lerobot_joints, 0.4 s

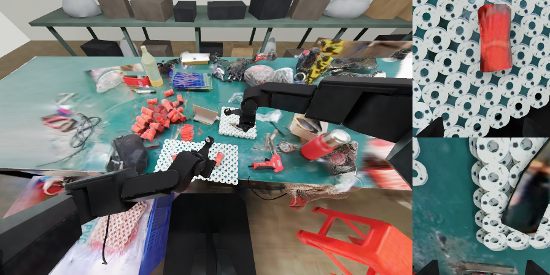R joints -67 30 95 -73 -64 28 77, 573 -180 119, -4 -17 -98, 97 -23 0, 57. L joints 21 -26 -75 120 29 48 -70, 373 21 110, 28 -32 -90, -53 -84 13, 54. Torso joints 40. Base. Camera 220 23 598, 50 0 -86, 0 -100 0
{"right_j1.pos": -67.3, "right_j2.pos": 29.8, "right_j3.pos": 95.0, "right_j4.pos": -73.2, "right_j5.pos": -63.6, "right_j6.pos": 27.7, "right_j7.pos": 76.5, "right_grip.pos": 57, "left_j1.pos": 21.4, "left_j2.pos": -26.0, "left_j3.pos": -75.4, "left_j4.pos": 119.7, "left_j5.pos": 29.3, "left_j6.pos": 47.7, "left_j7.pos": -70.4, "left_grip.pos": 54, "t1.pos": 40.0, "forward.pos": 0.0, "left.pos": 0.0, "turn_left.pos": 0.0}

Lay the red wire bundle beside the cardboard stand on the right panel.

{"right_j1.pos": -67.3, "right_j2.pos": 29.8, "right_j3.pos": 95.0, "right_j4.pos": -73.2, "right_j5.pos": -63.6, "right_j6.pos": 27.7, "right_j7.pos": 76.5, "right_grip.pos": 58, "left_j1.pos": 21.4, "left_j2.pos": -26.4, "left_j3.pos": -75.3, "left_j4.pos": 119.8, "left_j5.pos": 29.2, "left_j6.pos": 47.7, "left_j7.pos": -70.4, "left_grip.pos": 55, "t1.pos": 40.0, "forward.pos": 0.0, "left.pos": 0.0, "turn_left.pos": 0.0}
